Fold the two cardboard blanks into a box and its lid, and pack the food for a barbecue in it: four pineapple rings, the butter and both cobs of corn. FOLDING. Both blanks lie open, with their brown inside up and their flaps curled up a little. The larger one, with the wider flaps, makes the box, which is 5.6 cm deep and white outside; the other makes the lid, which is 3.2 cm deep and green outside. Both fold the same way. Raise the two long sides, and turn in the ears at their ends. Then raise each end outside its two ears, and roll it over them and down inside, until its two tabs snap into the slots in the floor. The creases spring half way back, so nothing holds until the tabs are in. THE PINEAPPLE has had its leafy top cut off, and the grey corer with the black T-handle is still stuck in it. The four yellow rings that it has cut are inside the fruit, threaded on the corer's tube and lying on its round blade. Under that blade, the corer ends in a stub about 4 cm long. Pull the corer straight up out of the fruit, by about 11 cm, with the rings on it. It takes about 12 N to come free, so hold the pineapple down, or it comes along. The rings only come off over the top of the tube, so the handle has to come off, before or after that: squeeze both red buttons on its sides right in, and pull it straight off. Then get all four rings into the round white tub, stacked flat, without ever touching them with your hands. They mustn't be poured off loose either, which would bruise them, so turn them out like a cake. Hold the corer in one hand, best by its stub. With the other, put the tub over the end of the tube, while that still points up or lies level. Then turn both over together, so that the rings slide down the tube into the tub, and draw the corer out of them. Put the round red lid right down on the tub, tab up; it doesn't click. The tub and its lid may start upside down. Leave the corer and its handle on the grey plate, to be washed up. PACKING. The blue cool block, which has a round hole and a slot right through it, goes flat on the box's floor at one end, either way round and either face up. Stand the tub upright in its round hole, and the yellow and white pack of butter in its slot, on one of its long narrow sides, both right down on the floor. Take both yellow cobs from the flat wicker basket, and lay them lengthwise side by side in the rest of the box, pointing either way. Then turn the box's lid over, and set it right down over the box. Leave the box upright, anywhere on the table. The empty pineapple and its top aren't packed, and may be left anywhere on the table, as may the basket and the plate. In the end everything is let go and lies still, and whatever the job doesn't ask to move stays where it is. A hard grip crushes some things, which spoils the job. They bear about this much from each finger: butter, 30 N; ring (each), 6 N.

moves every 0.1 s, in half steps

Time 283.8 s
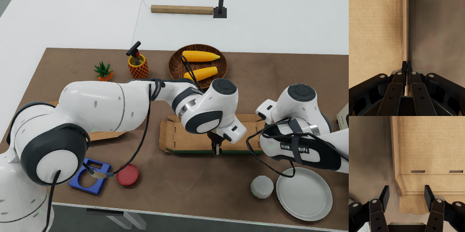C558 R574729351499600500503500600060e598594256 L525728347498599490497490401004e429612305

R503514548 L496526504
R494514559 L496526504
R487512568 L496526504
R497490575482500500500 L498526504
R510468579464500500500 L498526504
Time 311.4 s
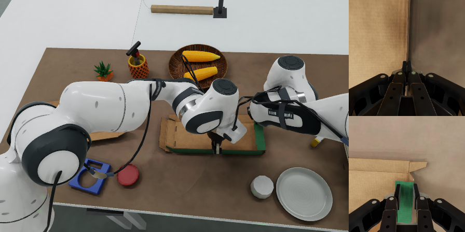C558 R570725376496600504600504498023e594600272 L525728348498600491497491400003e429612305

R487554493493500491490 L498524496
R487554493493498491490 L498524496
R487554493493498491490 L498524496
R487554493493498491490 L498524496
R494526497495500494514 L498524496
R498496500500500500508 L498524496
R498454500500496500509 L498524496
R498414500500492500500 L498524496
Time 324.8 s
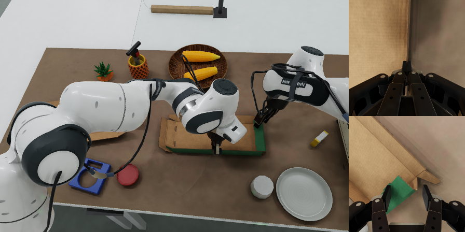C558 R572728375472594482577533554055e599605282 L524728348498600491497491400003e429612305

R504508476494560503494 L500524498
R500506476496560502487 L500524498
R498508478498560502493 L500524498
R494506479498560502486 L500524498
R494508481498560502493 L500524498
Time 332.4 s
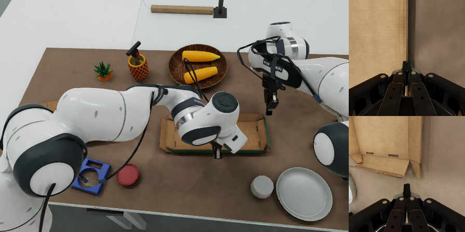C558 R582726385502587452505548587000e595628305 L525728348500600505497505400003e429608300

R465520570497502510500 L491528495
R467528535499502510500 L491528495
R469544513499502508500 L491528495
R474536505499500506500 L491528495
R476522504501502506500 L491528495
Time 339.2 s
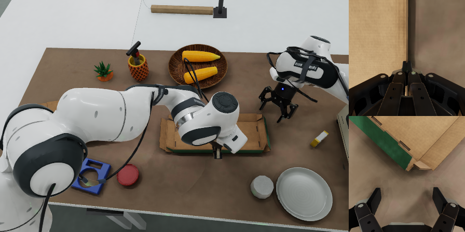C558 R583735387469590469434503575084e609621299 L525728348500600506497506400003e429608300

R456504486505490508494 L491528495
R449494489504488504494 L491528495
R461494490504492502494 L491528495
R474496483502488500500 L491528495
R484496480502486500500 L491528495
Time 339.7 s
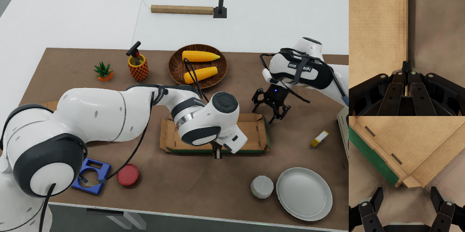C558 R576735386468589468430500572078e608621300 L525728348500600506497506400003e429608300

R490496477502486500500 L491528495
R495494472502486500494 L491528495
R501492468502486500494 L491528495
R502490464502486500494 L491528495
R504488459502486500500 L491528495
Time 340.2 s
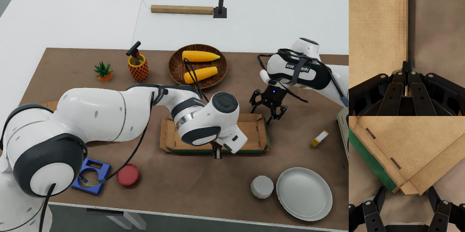C558 R573735385468589468425497566072e608621300 L525728348500600506497506400003e429608300

R506486459502488498500 L491528495
R508486461502490498500 L491528495
R508488461502492496500 L491528495
R506490461500494496500 L491528495
R506492461500494496500 L491528495
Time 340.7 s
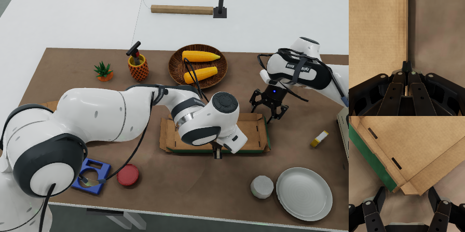C558 R573734385468589468424496564072e608620299 L525728348500600506497506400003e429608300

R506494461500494496500 L491528495
R506496461498494496500 L491528495
R506502463 L491528495
R505508469 L491528495
R504514478 L491528495
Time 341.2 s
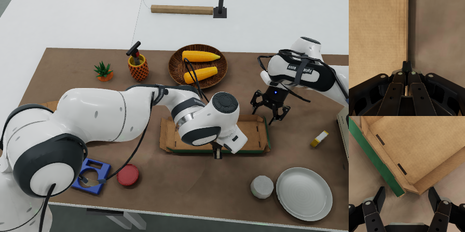C558 R574731381471590468422497562072e608617296 L525728348500600506497506400003e429608300

R503514488 L491528495
R503512494 L491528495
R502510498 L491528495
R502508502 L491528495
R502506502 L491528495
R501502490500502504500 L491528495
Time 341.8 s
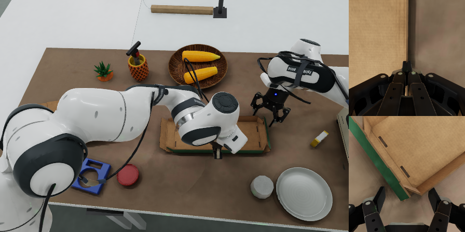C558 R574732380471590467422497562072e608617296 L525728348500600506497506400003e429608300

R500498478503504506500 L491528495
R498496476505522506486 L491528495
R494490477504538504486 L491528495
R492484477500550502486 L489528495
R491482475498558500500 L490528497
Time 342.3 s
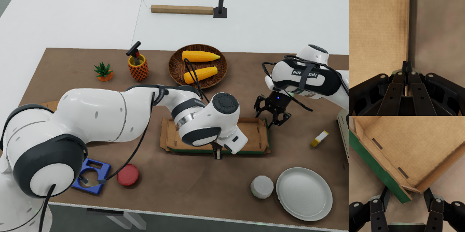C558 R574733378465590474432495573058e609613292 L526728348500600506497506400003e429608300

R489482475494560499500 L490528497
R488480477489562495500 L490528497
R486480477485562493500 L490528497
R482480480483562494500 L490528499
R480480482477556490500 L490528499
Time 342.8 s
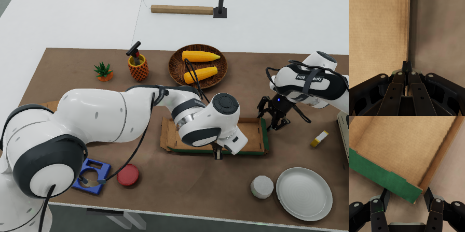C558 R574732376461590481460502592058e608609287 L526728348500600506496506400003e429608299

R480478484473550487500 L490528499
R481476488464536480500 L488528499
R481474488457522474500 L488528499
R479472492455518470500 L488528499
R476480496457518468500 L490528501
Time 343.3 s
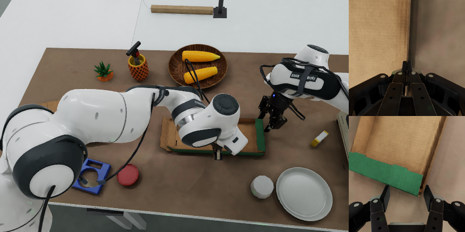C558 R573728373470591471479523595058e605609287 L526728347500600506496506400003e429608299

R470490501470526465500 L490528501
R466498501482532462500 L490528501
R466500501498534462500 L490528501
R464500502508534461500 L490528501
R464500502522532464500 L490528501
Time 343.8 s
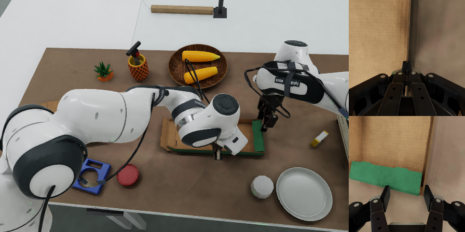C558 R572729373485594468498532595058e601610289 L526728347500600506496506400003e429608299

R464502500533530465500 L490528501
R469504511528524475507 L490528501
R478510522517520486507 L490528501
R489514527504530496507 L490528501
R499514534498542500500 L490528501
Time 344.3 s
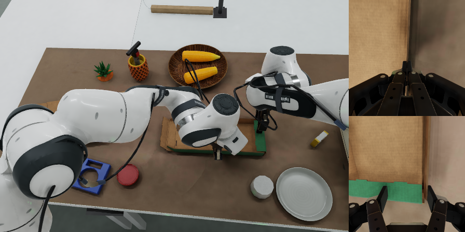C558 R570729373497598479514521597065e597606283 L526729347500600506496506400003e429608299

R506514536496554502500 L490528501
R504514536494560505500 L490528501
R503514534492564505500 L490528501
R501512534493564507500 L490528501
R497508530493564507500 L490528501
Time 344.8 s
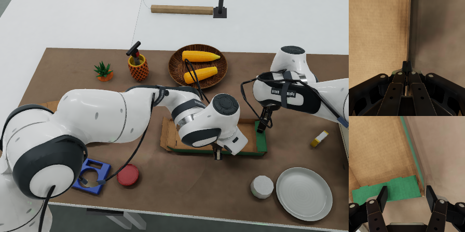C558 R573730373489597478544525586065e598606284 L526729348500600506496506400003e429608299

R495506527493566509500 L490528501
R492504523495566509490 L490528501
R492502519495566509490 L490528501
R492498517497566508490 L490528501
R498500516499566506500 L488528499
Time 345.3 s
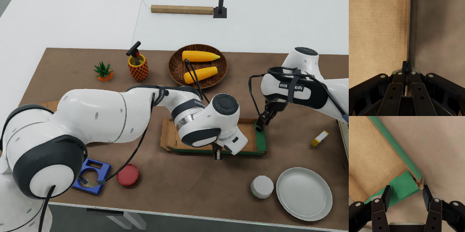C558 R573730372478595478570532564056e600606283 L526729348501600507496507400003e429608299

R495498515499566506494 L488528499
R493496515501568506494 L488528499
R487494515501568508487 L488528499
R488494517503568508492 L488528499
R486492518503568508486 L488528499
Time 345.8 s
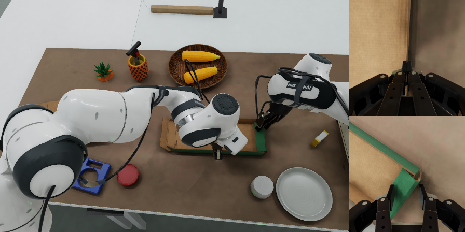C558 R572730371468593483585536538043e600604280 L526729348501600507496507400003e429608299

R488490517505568506493 L488528499
R488488517503568506485 L488528499
R490488517505568506491 L488528499
R488494519505554491491 L488528499
R492500521505540473500 L488528499
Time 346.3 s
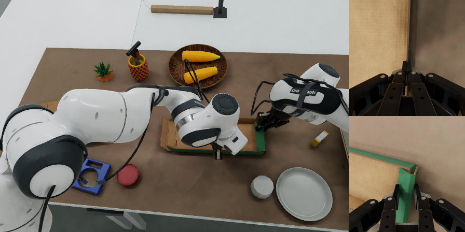C558 R571730370463593496593537505027e600601275 L526729348501600507497507400003e429608299

R492504523504526459492 L488528499
R492508523505518449492 L488528499
R495510527505514447492 L488528499
R495510529505512447500 L488528499
R495508529504510463500 L488528499
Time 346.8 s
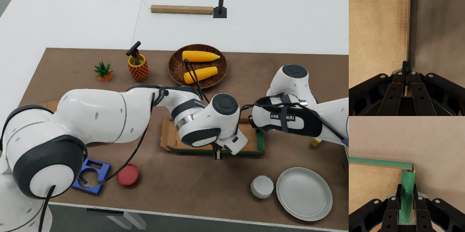C558 R571732370492600499600508500019e596600273 L526729348501600507497507400003e429608299

R495504531502510480500 L488528499
R495504531501510492500 L488528499
R495502531500510496500 L488528499
R495502531500510496500 L488528499
R495500531500508498500 L488528499
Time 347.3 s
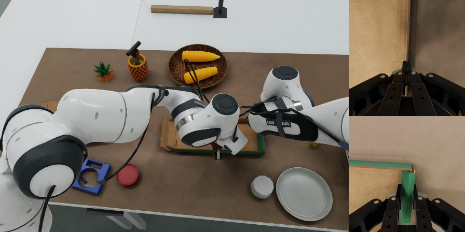C558 R571732370500600500600500499019e594601273 L526729348501600507497507400003e429608299

R493498531502506498500 L488528499
R495496527 L488528497
R496496521 L489528495
R497494512 L489528493
R499492506 L489528493
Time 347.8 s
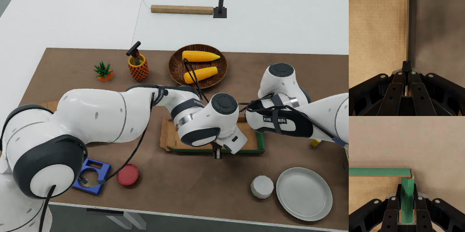C558 R570733374501600500600499496019e593602276 L526729349501600507497507400003e429608299

R498492500 L489528493
R500492498 L489528491
R500494496 L489528491
R500494496 L489528491
R500494496 L489528491
R500494496 L489528491
R500494496 L489528491
R500494496 L489528491
R500496496 L489528491
R499496494 L489528491
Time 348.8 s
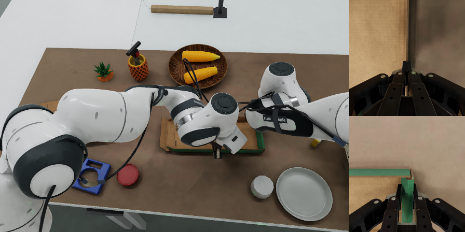C558 R570732374501600501600499496019e593602276 L526729349501600507497507400003e429608299

R499498494 L489528491
R499500494 L489528491
R499500494 L489528491
R499500494 L489528491
R499502494 L489528491
R501502494 L489528491
R501504494 L489528491
R501504494 L489528491
R499504494 L489528491
R500504496 L489528491
R500504498 L489528491
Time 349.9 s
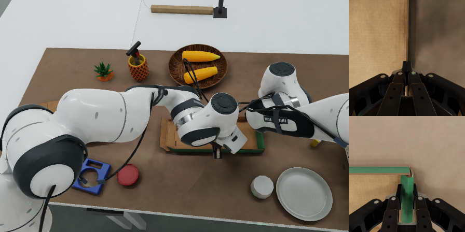C558 R570732374501600501600499496019e593602275 L526729349501600507498507400003e429608299

L489528491
L489528491
L489528491
R502504500498500500481 L489528491
R504502500498500500481 L489528491
R504502500498500500481 L489528491
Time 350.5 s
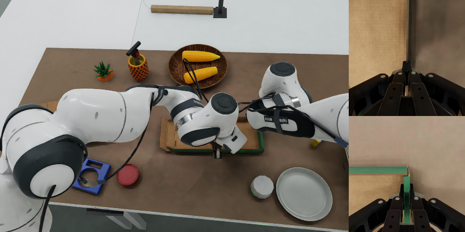C558 R571732374501600501600499496010e593602275 L525729349501600507498507400003e429608299

R498502500500500500490 L491528489
R498502500500500500490 L491528489
R498502500500500500490 L491528489
L491528489
L491528489
L491528489
L491528489
L491528489
L491528489
R498508500 L495512494
R500514500 L500498498
R500522500 L500498498494500503515
R500528500 L500498498494500503515
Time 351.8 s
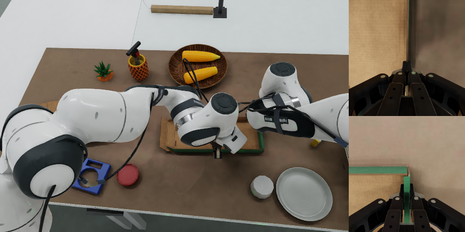C558 R571732373501600501600499496010e593602275 L525729349501600507498507400010e429607299

R500528500 L474482501494500503515
R500526502 L452464501
R500526502 L430446499
R500526502 L433446493
R500526502 L432444487498488502494
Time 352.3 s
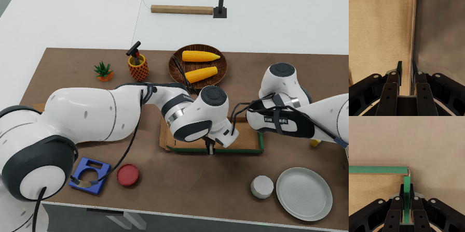C558 R571732373501600500600499496010e593602276 L519725351502600505500505400018e425605296

R502526504 L432446481500472502494
R502526504 L437450476500460502488
R502526504 L439454476500452502494
R502526504 L443460478500448502489
R502526504 L447466477500446500495
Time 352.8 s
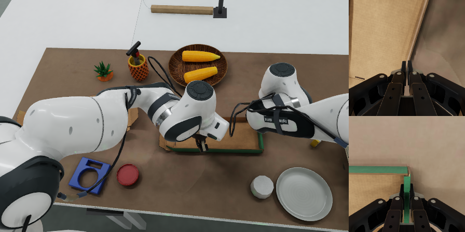C558 R571732373501600500600499496010e593602275 L509719351501600504526503403003e423599285

R502526504501500492491 L449470477498446500495
R502526504500500484491 L450474479498444500500
R502526504500502484491 L452476479500444500500
R504526504499502490491 L452480479500444500500
R504526504497502494491 L452482481500444500500
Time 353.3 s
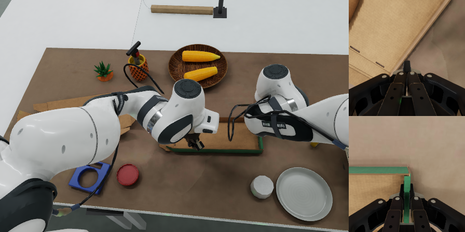C558 R570732373506600502600494497010e593602275 L502717349501600502558501418000e423596276

R504526504498502496491 L452486481500444500500
R504526504498502496491 L452488483500444500500
R504526504498502496491 L452492485500444500500
R504526504498502496490 L452496485500444500500
R504526504498502496491 L454498485500444500500
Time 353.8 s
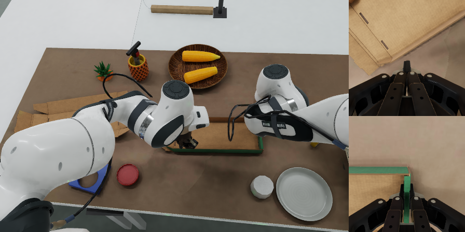C558 R570732373506600502600494497010e593602275 L493717348500600501582501443000e423595268

R504526504498502496491 L456502484500444498500
R504526504498502496490 L456504486500444498500
R504526504498502496491 L461506488500446498500
R504526504498502496491 L465508489500452500500
R504526504498502496491 L471506489500460500500
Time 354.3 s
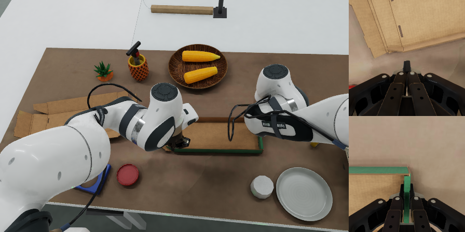C558 R570732373506600502600494497010e593602275 L486719347499600500596501473000e424594264

R504526504498502496490 L483502490502474498500
R504526504498502496491 L487500491502478498500
R504526504498502496491 L487500491502478498500
R504526504498502496491 L485500491502476498500
R504526504498502496490 L485502491502474498500
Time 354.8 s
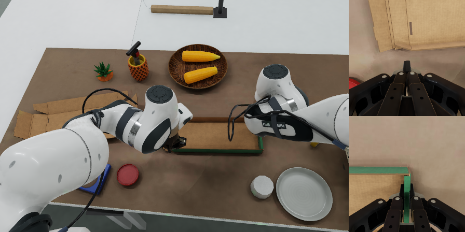C558 R570732373506600502600494497010e593602275 L483721346500600500599500488000e424594262

R504526504498502496491 L485502491502476498500
R504526504498502496491 L491498493502484498500
R504526504498502496491 L495496492502490498500
R504526504498504496490 L499494494
R504526504498504496491 L501492494
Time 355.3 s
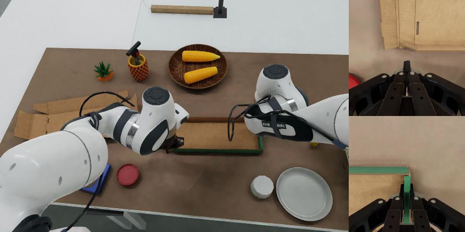C558 R570732373506600502600494497010e593602275 L481722346500600500600500496000e424594261

R504526504498504496491 L502492496
R504526504498502496491 L502492496
R504526504498502496491 L500494496
R504526504498502496491 L500496496
R504526504498502496491 L502498496
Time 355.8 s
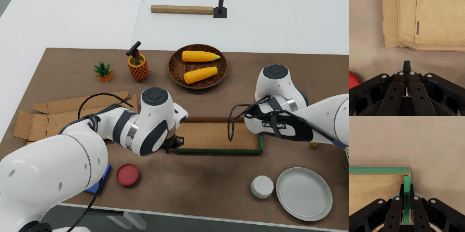C558 R570732373506600502600494497010e593602275 L481721345501600501600499498000e425594259

R504526504498502496491
R504526504498502496491
R504526504498502496490
R504526504498502496491
R504526504498502496490
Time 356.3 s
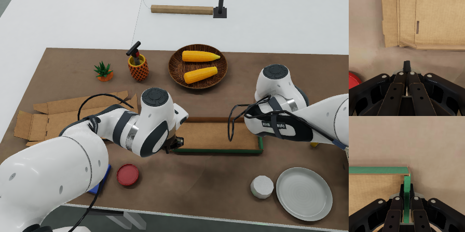C558 R570732373506600502600494497010e593602275 L481720345500600501600500497000e425594258

R504526504498502496491
R504526504498504496491
R504526504498504496491
R504526504498502496491 L500522504498502500500
R504526504498502496491 L499544508
R504526504498502496490 L498556516
R504526504498502496490 L499562526498502500500
R504526504498502496490 L508546537
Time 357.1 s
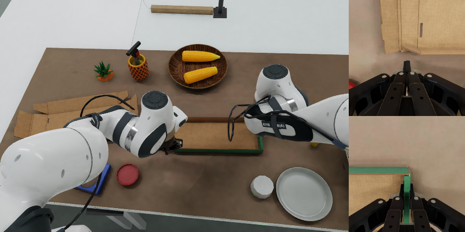C558 R570732373506600502600494497010e593602275 L480726346500600501600500495000e424594264

R504526504498502496491 L517530547
R504526504498502496490 L526516556
R504526504498502496490 L528506561
R504526504498504496491 L515476573
R504526504498504496490 L502450580
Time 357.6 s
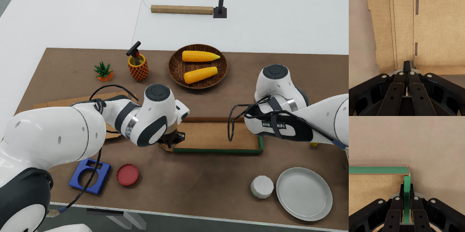C558 R570732373506600502600494497010e593602275 L482728356502600501600498495000e419596279

R504526504498502496490 L495454593
R504526504498502496490 L494468601
R504526504496502496490 L497490591496502504500
R504526504496502496490 L501506592494500505500
R504526504496502496490 L504516596494498503500
